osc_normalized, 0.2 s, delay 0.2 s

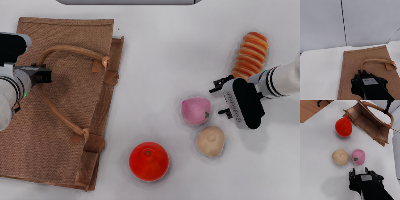R 440 -102 35, 13 41 -90, 88 37 29, 45. L 488 297 106, 56 -6 -82, -11 -99 0, 14. Camera 103 58 1043, 32 0 -95, 0 -100 0

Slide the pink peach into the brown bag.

[-0.001, 0.002, 0.000, 0.000, -0.005, -0.001, -0.62, -0.024, 0.015, 0.079, 0.003, -0.002, -0.004, 1.00]
